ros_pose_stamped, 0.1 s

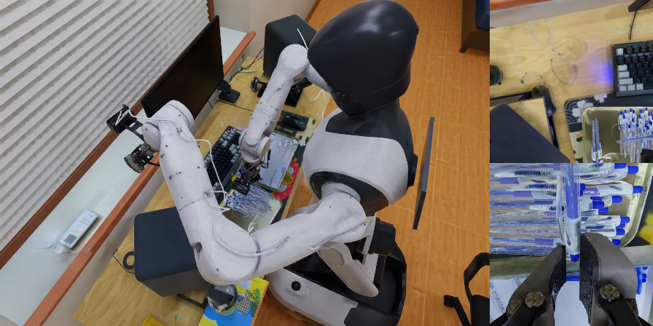R 326 26 74, 3 17 -99, 100 -10 2, 8. L 559 243 439, 57 -8 -82, -14 -99 0, 120. Camera 78 581 1132, 24 -50 -83, -91 -42 -1
right_pose: {position: {x: 0.3264, y: 0.0255, z: 0.0743}, orientation: {x: -0.737, y: -0.670, z: -0.068, w: 0.051}}
right_gripper: {position: 0.0082}
left_pose: {position: {x: 0.5594, y: 0.2433, z: 0.4389}, orientation: {x: 0.950, y: -0.068, z: 0.303, w: 0.020}}
left_gripper: {position: 0.1202}

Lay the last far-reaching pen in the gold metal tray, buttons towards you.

right_pose: {position: {x: 0.3230, y: 0.0263, z: 0.0720}, orientation: {x: -0.874, y: -0.479, z: -0.046, w: 0.072}}
right_gripper: {position: 0.0000}
